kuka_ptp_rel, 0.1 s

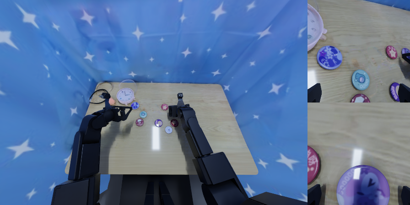R joints 2 1 13 -90 -1 -8 53, 508 -132 24, 57 5 -82, 9 -100 0, 82. L joints -12 -6 11 106 42 -22 -58, 458 177 136, 64 -54 -54, -30 -83 47, 80. Torso joints 32. Base. Camera 218 27 612, 50 -1 -87, -1 -100 1

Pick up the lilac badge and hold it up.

R: PTP_REL {A1 -0.22, A2 0.78, A3 0.83, A4 0.52, A5 -0.30, A6 -0.55, A7 -0.38}
L: GRIP(79.5)
